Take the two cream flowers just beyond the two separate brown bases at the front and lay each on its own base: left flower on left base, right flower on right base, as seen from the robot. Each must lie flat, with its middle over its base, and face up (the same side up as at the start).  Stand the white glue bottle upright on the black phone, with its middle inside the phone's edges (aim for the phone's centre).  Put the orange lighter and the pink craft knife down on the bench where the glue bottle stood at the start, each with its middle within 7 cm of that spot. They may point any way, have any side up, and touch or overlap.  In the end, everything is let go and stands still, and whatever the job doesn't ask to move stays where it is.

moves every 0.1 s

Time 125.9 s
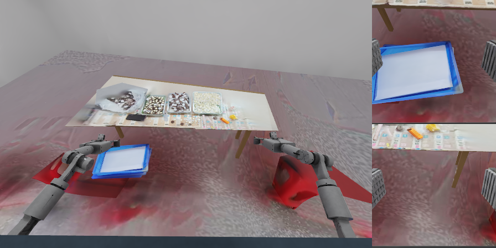C548 R604681386500564577600499500083e606632250 L392687388503568573600500496082e383632254 E500547

B505500502
L502503497 B510501503
L502503497 B515502503
L501502498 B518502504
L501503498 B518502504
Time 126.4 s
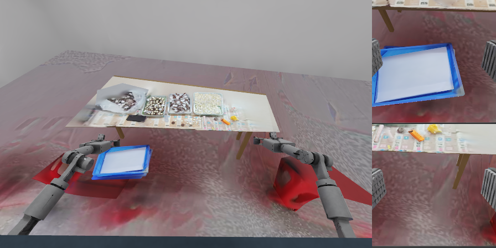C546 R605677397499564577600499502082e610629260 L393683396502568573600500497082e386629261 E500547

L501503498 B518502504
B518502505
B518503505
B518503505
B519503505
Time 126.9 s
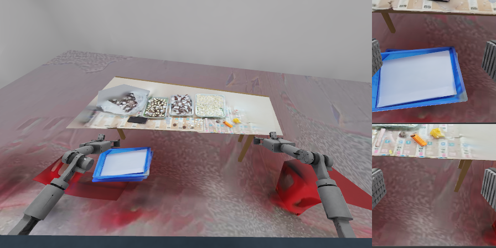C546 R611675395499564577600499502082e615626258 L398681394502568573600500497082e392626259 E500547

B519502504
B519502504
B518502504
B518503505
B518503505
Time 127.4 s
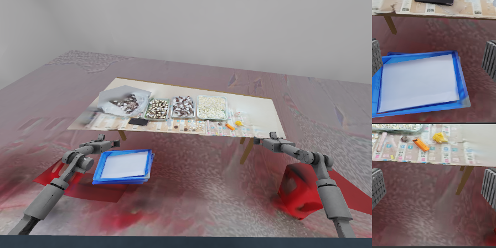C547 R603676392499564577600499501082e608628255 L391682392502568573600500497082e385628257 E500547

B518503505
B518502505
B518502504
B518502504
B518503505
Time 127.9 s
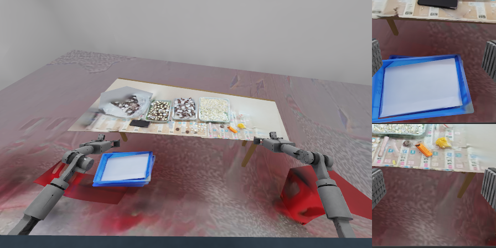C547 R606681391499564577600499501082e610632254 L394687391502568573600500497082e387632256 E500547

B519503505
B519503505
B519502505
B518502504
B518502504
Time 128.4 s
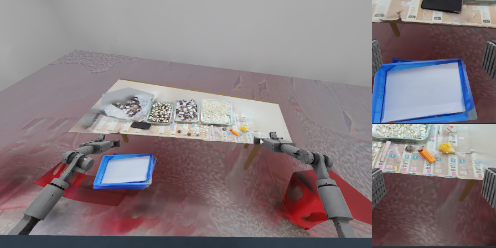C547 R607679392499564577600499502082e612631255 L395685391502568573600500497082e389631256 E500547

B518503504
B518503505
B518503505
B518502505
B518502505
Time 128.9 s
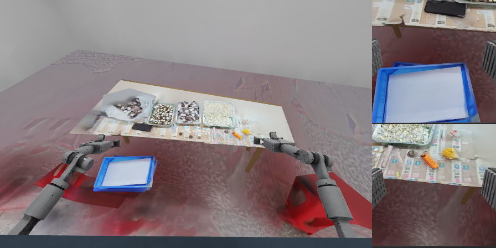C547 R606674392498564577600499502082e612625255 L394680389501568573600500498082e389625255 E500547

B518502504
B519502504
B519503504
B519503505
B518503505
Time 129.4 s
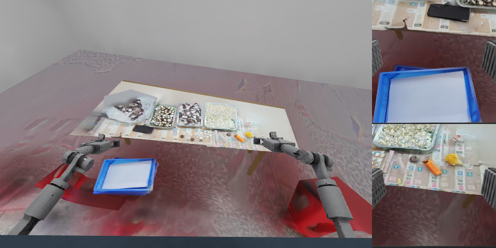C547 R607679394499564577600499502082e612630257 L395685392502568573600500498082e389630257 E500547

B518502505
B518502505
B518502504
B518502504
B518503504
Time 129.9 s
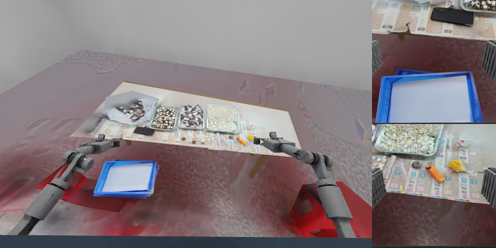C547 R605680392499564577600499502082e610632255 L393686391502568573600500497082e387632256 E500547

B518503505
B519503505
B519502505
B519502505
B518502504
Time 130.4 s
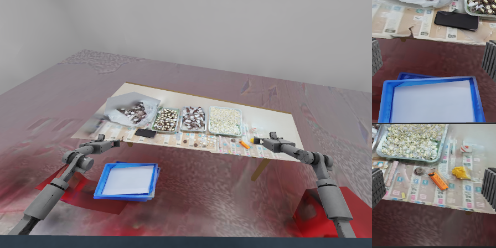C547 R609681392499564577600499502082e614632255 L397687390502568573600500498082e391632256 E500547

B518502504
B518503504
B518503504
B518503505
B518502505
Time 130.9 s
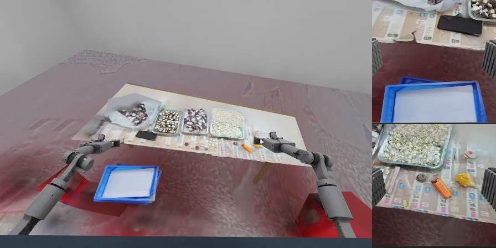C547 R606679393499564577600499502082e611631256 L394685392502568573600500497082e388631257 E500547

B519502505
B519502505
B519502504
B518503504
B518503505
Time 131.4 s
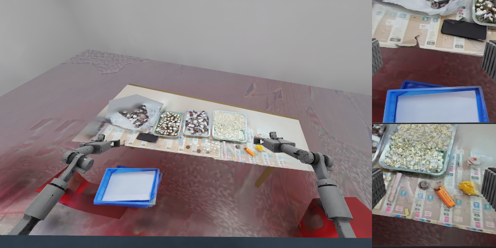C547 R611680393499564577600499502082e616631256 L399686392502568573600500497082e393631257 E500547

B518503505
B518502505
B519502505
B518502504
B518502504
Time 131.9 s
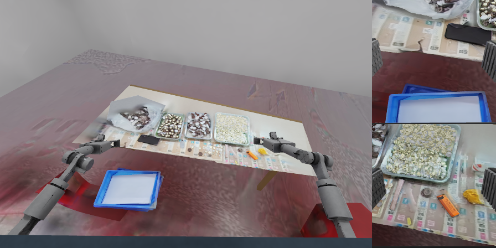C547 R604680392499564577600499502082e610632256 L392686390501568573600500498082e387631255 E500547

B518502504
B518503505
B519503505
B519503505
B519502505
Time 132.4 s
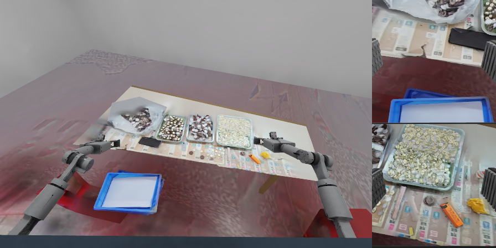C547 R607681391499564577600499502082e611632254 L395687390502568573600500497082e388632256 E500547

B518502505
B518502504
B518502504
B518502504
B519502505
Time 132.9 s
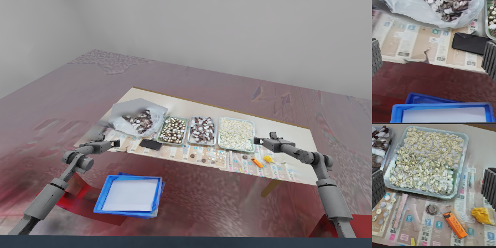C547 R606681391500564577600499501082e610633254 L394687391502568573600500497082e387633257 E500547

B518503505
B518503505
B518503505
B518502504
B519502504
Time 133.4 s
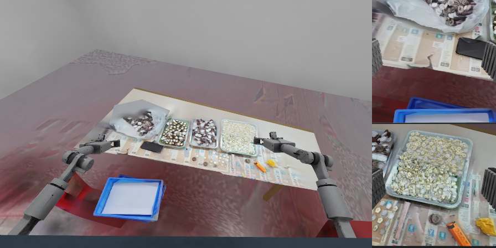C546 R609679393500564577600499501082e612631256 L397685393502568573600500497082e389631259 E500547

B519502504
B519502505
B519503505
B518503505
B518503505
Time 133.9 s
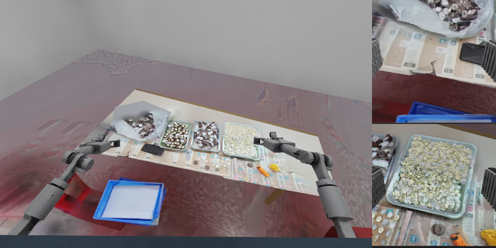C547 R610679390499564577600499502082e616630253 L398685388502568573600500498082e392630253 E500547

B518502504
B518502504
B518502504
B518502505
B518502505
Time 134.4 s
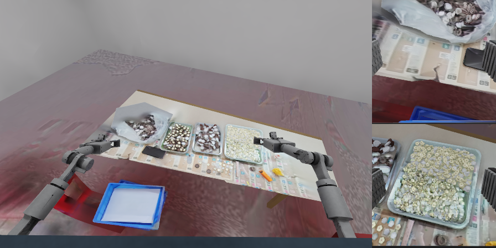C546 R603677392498564577600499503082e609629255 L391683388501568573600500499082e386629253 E500547

B519502505
B519502505
B519503504
B518503504
B518503505
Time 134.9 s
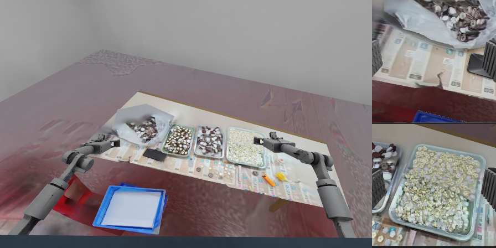C547 R607681392499564577600499502082e612632255 L395687391502568573600500497082e388632257 E500547

B518502505
B518502505
B518502505
B518502504
B518502504
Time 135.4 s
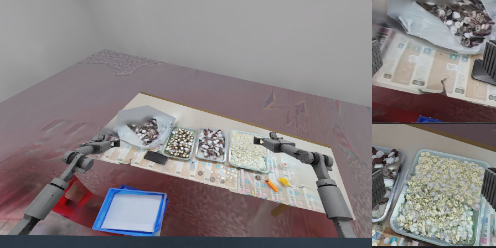C547 R607680391500564577600499501082e611631254 L395686392502568573600500496082e387631257 E500547

B519502504
B519502505
B519503505
B519503505
B518503505
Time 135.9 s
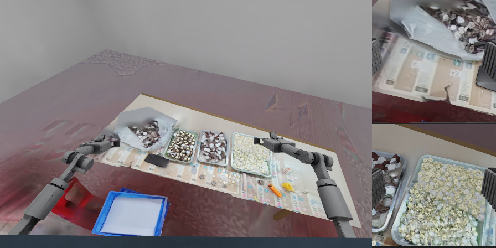C547 R607681391499564577600499501082e611633254 L395687390502568573600500497082e388633256 E500547

B518502504
B518502504
B518502504
B518502505
B518502505
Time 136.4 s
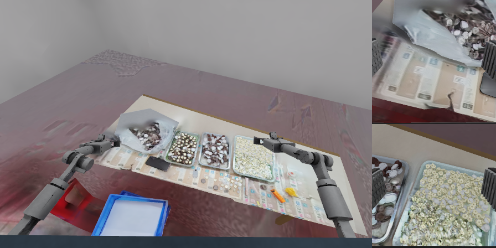C547 R608678392500564577600499501082e611629255 L396684394503568573600500496082e388629259 E500547

B518502505
B519502505
B519503504
B519503504
B518503505
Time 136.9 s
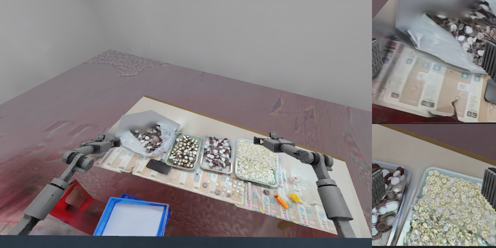C548 R608680388499564577600499502082e613632251 L396686387502568573600500498082e390632252 E500547

B518502505
B518502505
B518502505
B519502504
B519502504
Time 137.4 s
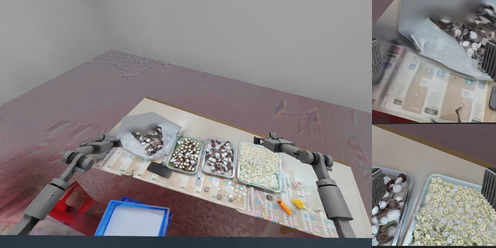C547 R608680391500564577600499501082e611631254 L396686391502568573600500497082e388631257 E500547

B518502504
B518502505
B518502505
B518502505
B519503505
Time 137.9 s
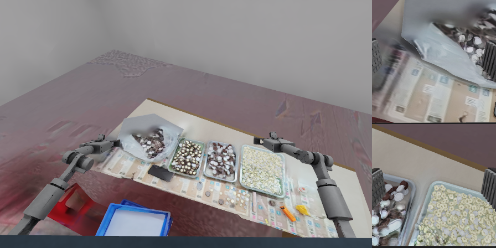C547 R609681390499564577600499502082e614632253 L397687389502568573600500497082e391632254 E500547

B519503504
B519503504
B518502504
B513501503
B508501502
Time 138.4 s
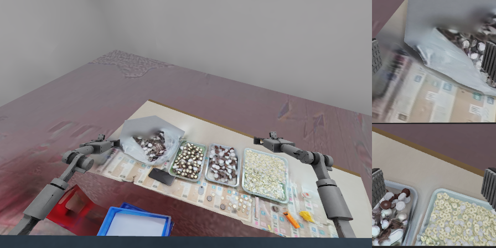C547 R608680394499564577600499502082e613631257 L396686392502568573600500498082e390631257 E500547

hold
hold
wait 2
R500507500e500507500 L500506500e500507500
R500514500e500514500 L500514500e500514500
R500518500e500518500 L500518500e500518500
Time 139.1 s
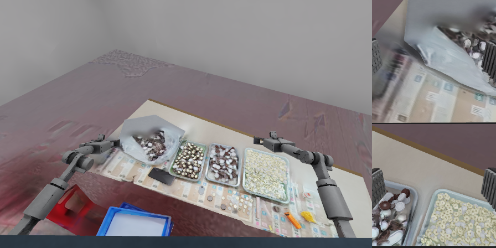C546 R609680391499564577600499501082e612631254 L397686391502568573600500497082e389631257 E500547

R500518500e500518500 L500518500e500518500
R500518500e500518500 L500518500e500518500
R500518500e500518500 L500518500e500518500
R500518500e500518500 L500518500e500518500
R500518500e500518500 L500518500e500518500
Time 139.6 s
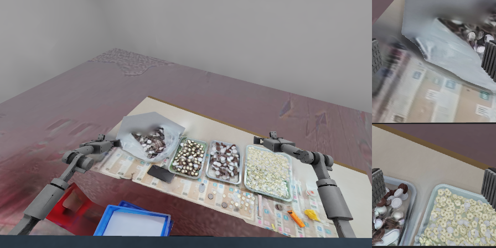C547 R609680391499564577600499501082e613632254 L397686391502568573600500497082e390632256 E500547

R500519500e500519500 L500519500e500519500
R500518500e500519500 L500519500e500519500
R500518500e500518500 L500518500e500518500
R500518500e500518500 L500518500e500518500
R500518500e500518500 L500518500e500518500
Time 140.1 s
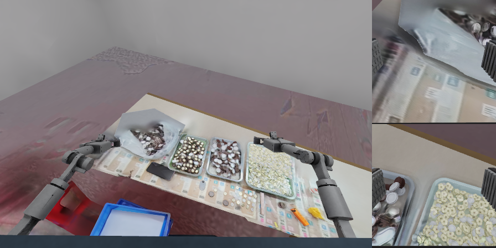C547 R610681390499564577600499502082e614632253 L398687389502568573600500497082e391632255 E500547

R500518500e500518500 L500518500e500518500
R500518500e500518500 L500518500e500518500
R499513500e500512500 L500512500e500512500
R500507500e500506500 L500506500e500507500
R500503500e500504500 L500504500e500504500
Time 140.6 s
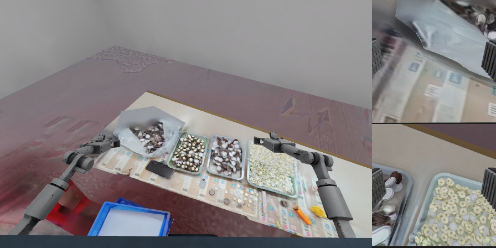C547 R608679393499564577600499502082e614631256 L396686390501568573600500498082e390630255 E500547

R500503500e500505501 L500504500e500505500
R500503500e500506501 L500503499e499506500
R500504500e500505500 L500503500e500505500
R500503500e500503500 L500503500e500504500
R500503500e501504501 L500503500e500504500
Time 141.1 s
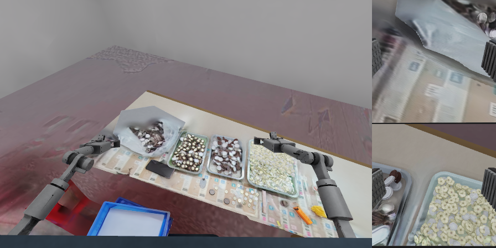C547 R606677391499564577600499502082e611628254 L394684390502568573600501497082e388628255 E500547

R499503500e501505501 L500503500e499505500
R500503500e500506501 L500503500e499506500
R500503501e500505501 L500504500e500505500
R500503500e500504500 L499503500e500504500
R500503500e500505500 L500503500e500505500
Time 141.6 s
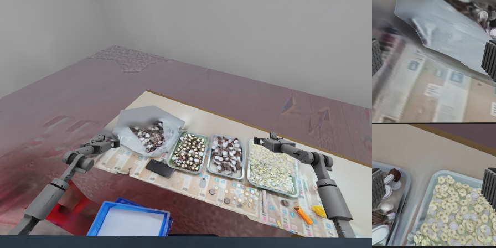C547 R606678391499564577600499502082e611629254 L394684390502568573600501497082e388629255 E500547

R500503500e500506500 L500503500e500506500
R499504500e500505500 L500503500e500505500
R500503500e500504500 L500503500e500504500
R500503500e501504500 L500503500e499504500
R500503500e501505500 L500503500e499505500
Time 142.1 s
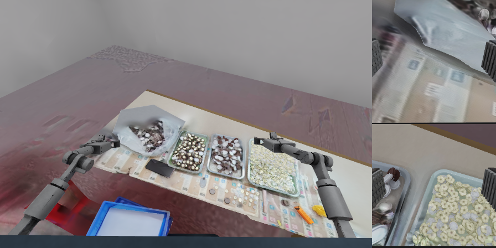C547 R607678391499564577600499502082e611629254 L394684390502568573600501497082e388629255 E500547

R500503500e500506500 L500503500e500507500
R500502500e500504500 L500503500e500504500
Re500502500 Le500502500
Re500502500 Le500502500
Re500502501 Le500502500
Re500502500 Le499502500
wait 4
R501502496499499500468 L506501497500501500490
R503503492498499500468 L513501494500502500490
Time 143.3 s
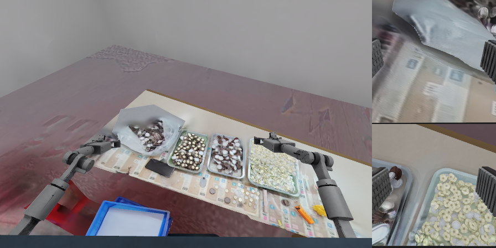C547 R608681390499565576600500502065e613632253 L398688390503568573600501496076e389632255 E500547

R507504484496498499476 L525502488499503500491
R509505477495497498500 L535503483499505500500e494499490
R513507468494496498508 L548503477499507500500e492499488
R515508462492495498500 L554505473498508502500
R519510456490494497500 L559504472498508501500
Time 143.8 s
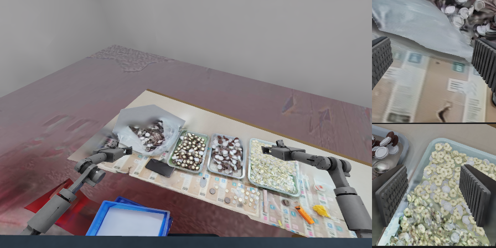C547 R614685374495573568600498510049e623630245 L420689379510570571599501485069e391632250 E500547

R520510454490493497500 L560504472498509500500e506500491
R520510453490494497500 L559505472498509500500e500500494
R520510453490494497500 L558504472499509501500
R519510453489494497500 L559503472498508501500
R520511453489494497500 L560504472498508500500e509501500
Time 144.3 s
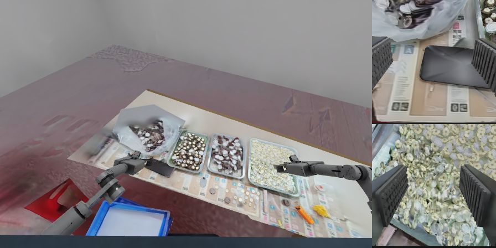C547 R623690349491585551598497522049e639622235 L451691364520572566596501470069e399632245 E500547

R519510454490493497500 L559503473499508500500e504500505
R520510452490493497500 L558504472499509501500
R520510453490494497500 L559503472498509500500
R520510453489494497500 L560503472498509500500e514501510
R519509452489494497500 L560503472499508501500e507501521
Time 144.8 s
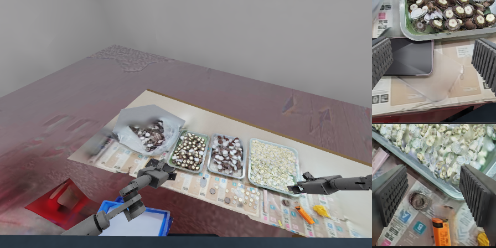C547 R632694324490594533594498534049e651613226 L482693349529575560590500457069e405632248 E500547

R519509453490494497500 L559502473499509501500
R518510455490494497500 L558502474499509501500
R517509457491494498500 L558502474499509501500e512497538
R512513469493496499500 L551501478499508501500e511496540
R510518478495498499500 L544500482500507500500
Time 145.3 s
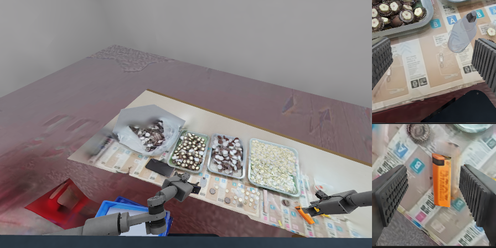C547 R640700304492598517590500543049e657605219 L510694336536576554583500444069e411631263 E500547

R504516489 L530500488500505500500
R501512496 L519501492500503501500e506496522
R500507499 L510500497e503497515
R500503500 L503499500
hold
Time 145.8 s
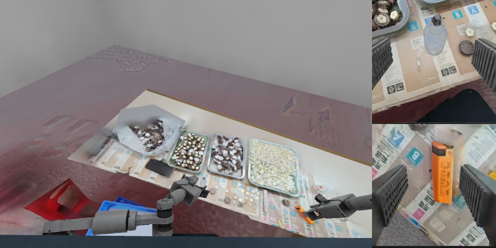C547 R641704302492598516590500544049e657605219 L518694332538577552581500441069e415629271 E500547

hold
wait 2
R502505501500499499500 L503507504
R505509502 L507513507
R506515503500499500500 L511521513500500500496e509492526
R506521503 L515526517e514488535
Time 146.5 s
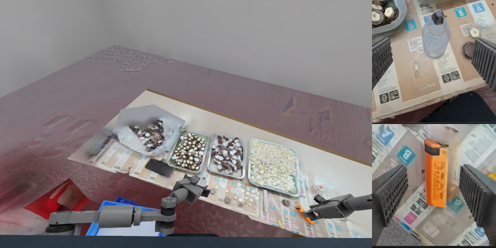C547 R643709303493598516589499545049e656606220 L521701336538577551581499442068e417627276 E500547

R503519502 L511521517
R501514501 L508514513
R500507500 L505507506
R500502500 L502501503
hold
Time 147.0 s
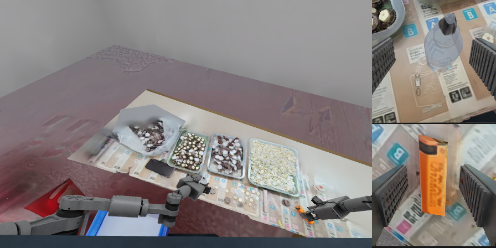C547 R644713303492598516589500545049e654608221 L522706341537577552581501441065e422624284 E500547

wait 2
R499502500 L500502501
R499504499 L501503502
R500505499 L502503502
R500505500 L502503502e502495513
R500505500 L501503502e502494513
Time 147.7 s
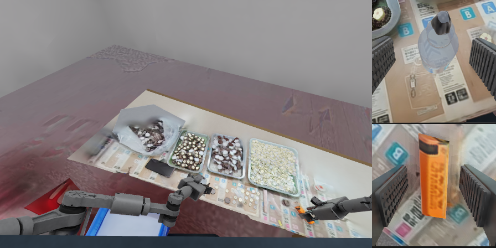C547 R644715303492598516589500545049e654609221 L524708340538577552581500441065e423622286 E500547

R499505500 L503502502
R499505500 L502503502
R500505500499499500500 L501503502
R500504500 L501504502e503494511
R500502501 L502504502e504493513
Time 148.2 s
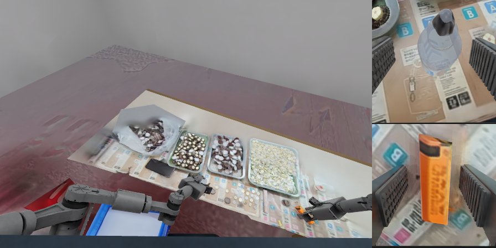C547 R643717303492599515589500546049e653610222 L525709341538577552581500441065e424620290 E500547

R500502500 L502502504
L501502503
R500502500
R500503500 Le501495509
R500504500 Le501494512
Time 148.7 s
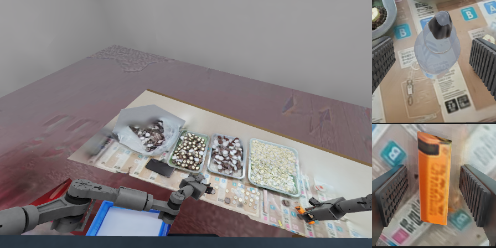C547 R644718303492599515589500546049e653610223 L526710342538577552581500441065e426619292 E500547

R500504500
R500504500
R500504500
R500500500 L500500500
R500500500
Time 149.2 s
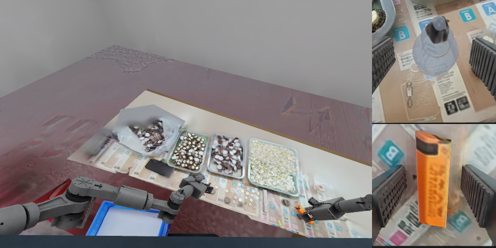C547 R644719303492599515589500546051e653610223 L526710342538577552581500441065e426618293 E500547

R500501500
R500499500
R500498499
hold
R500498500500500500470 L500501500500500500461
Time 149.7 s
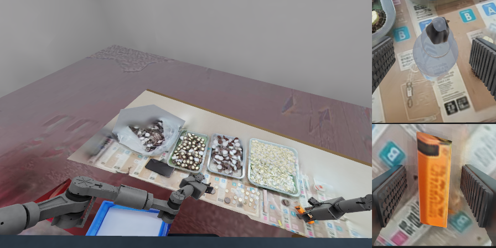C547 R643718303492599515589500546046e653610223 L526709342538577552581500441061e426618294 E500547

R500497500500500500470 L500501500500500500461
R500497501500500500480 L500500500500500500471
R501499501500500500494 L500500500500500500491
R501501500500500500494 L500501500500500500495
R500501500500500500494 L500501500500500500495
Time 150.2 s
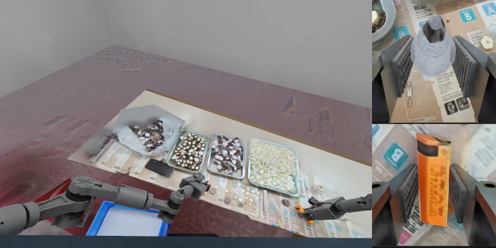C547 R643717303492598515589500546028e653610223 L526709342538577552581500441033e426618294 E500547

R500500501500500500504 L500501500500500500495
L499500500500500500505
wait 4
R500494499 L500497499
R499487499 L500494499
R496473499 L499487498
